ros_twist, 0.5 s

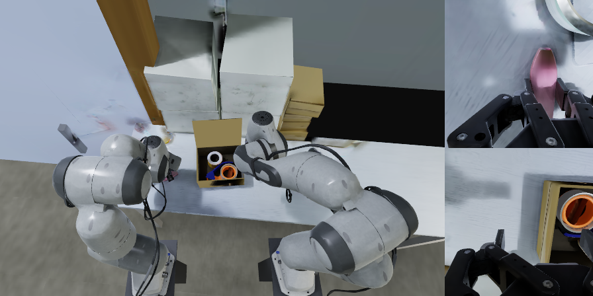R 380 -132 171, 0 0 -100, -10 99 0, 88. L 380 266 13, 0 0 -100, 87 49 0, 30. Camera -94 10 1211, 46 -1 -89, -1 -100 0

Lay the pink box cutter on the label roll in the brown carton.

right_twist: {linear: {x: -0.001, y: -0.107, z: 0.006}, angular: {x: 0.00, y: 0.00, z: 0.00}}
right_gripper: {position: 0.088}
left_twist: {linear: {x: 0.002, y: -0.021, z: 0.125}, angular: {x: 0.00, y: 0.01, z: 0.25}}
left_gripper: {position: 0.000}
